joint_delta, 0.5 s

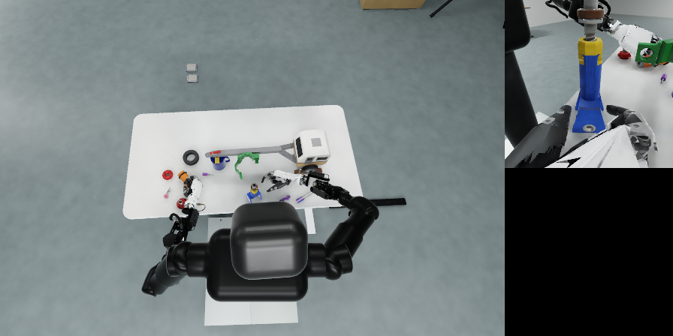R joints 51 -32 -2 68 -58 8 40, 324 -50 93, -49 84 -26, 86 51 1, 42, tips -17 114 200, -17 171 214, -29 117 165, -49 121 160, -70 124 156. L joints 19 18 -76 -103 -131 -6 -3, 359 325 25, 55 51 -66, 68 -73 0, 51, tips 19 95 206, 20 175 208, 30 114 158, 51 119 153, 72 125 149. Camera 2 26 1207, 35 -1 -94, 0 -100 1

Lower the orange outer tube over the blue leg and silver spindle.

R500500500500500500500506t500501500i500500500 L502492499501506497500491t500502500i500497501m500500500
